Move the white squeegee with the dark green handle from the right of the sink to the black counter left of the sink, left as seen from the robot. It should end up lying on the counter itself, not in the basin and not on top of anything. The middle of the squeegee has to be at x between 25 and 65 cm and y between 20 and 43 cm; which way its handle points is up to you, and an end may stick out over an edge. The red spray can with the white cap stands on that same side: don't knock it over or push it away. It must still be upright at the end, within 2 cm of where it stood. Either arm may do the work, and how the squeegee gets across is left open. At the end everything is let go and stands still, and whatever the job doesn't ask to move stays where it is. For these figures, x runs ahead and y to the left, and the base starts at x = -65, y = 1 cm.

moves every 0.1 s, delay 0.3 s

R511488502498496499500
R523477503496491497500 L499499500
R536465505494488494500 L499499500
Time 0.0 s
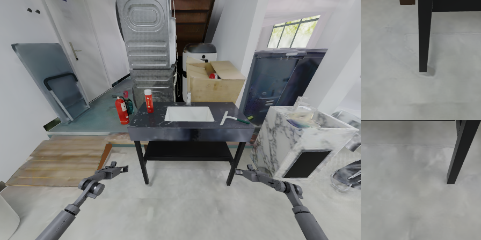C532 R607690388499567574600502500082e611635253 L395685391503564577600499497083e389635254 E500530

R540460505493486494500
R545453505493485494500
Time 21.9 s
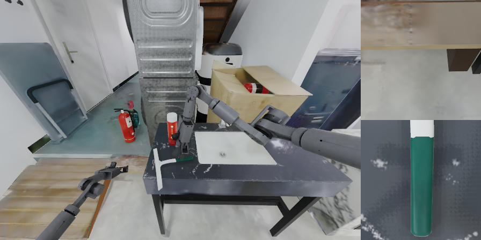C532 R497620363482598495476500597079e571565335 L395685391503564577600499497082e389635254 E500530

R501482501
R500494501
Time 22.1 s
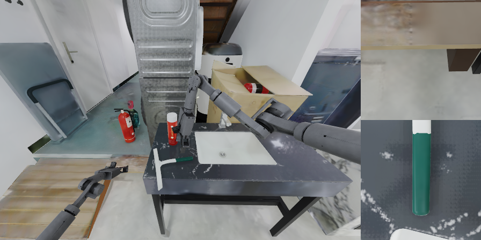C532 R498610363482598496476500597079e570560336 L395685391503564577600499497082e389635254 E500530

hold
hold
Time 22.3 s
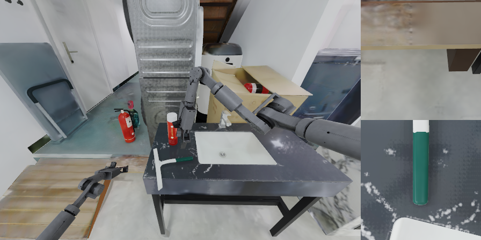C532 R498604364482598496476500597079e570556337 L395685391503564577600499497082e389635254 E500530

hold
hold
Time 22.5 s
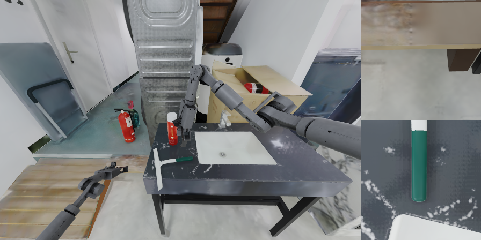C532 R499603364482598496476499597079e570555337 L395685391503564577600499497082e389635254 E500530

hold
hold
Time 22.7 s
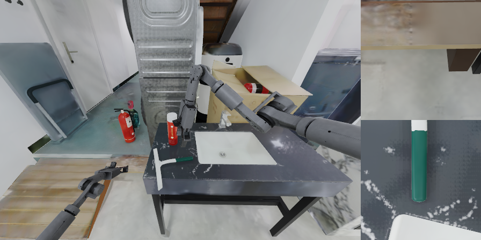C532 R499603364482598496476499597079e570555337 L395685391503564577600499497082e389635254 E500530

hold
hold
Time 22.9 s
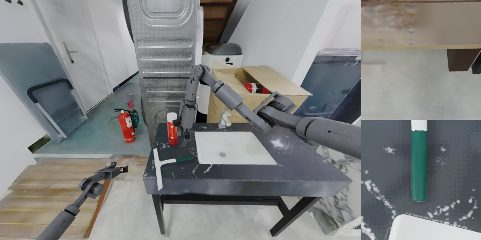C532 R499603364482598496476499597079e570555337 L395685391503564577600499497082e389635254 E500530

hold
hold
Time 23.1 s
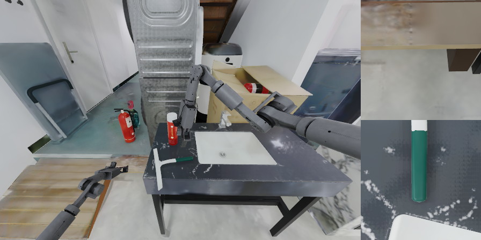C532 R499603364482598496476499597079e570555337 L395685391503564577600499497082e389635254 E500530

hold
hold
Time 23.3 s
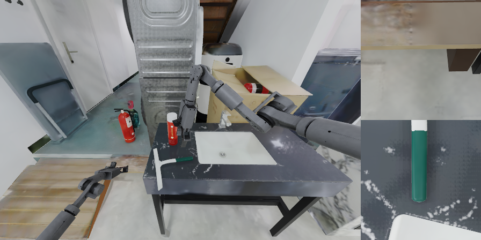C532 R499603364482598496476499597079e570555337 L395685391503564577600499497082e389635254 E500530

hold
hold
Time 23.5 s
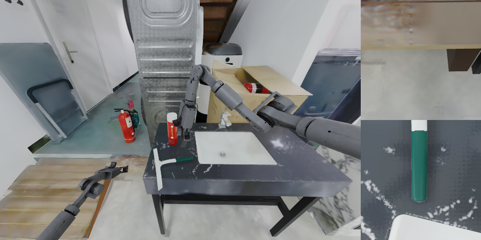C532 R499603364482598496476499597079e570555337 L395685391503564577600499497082e389635254 E500530

done
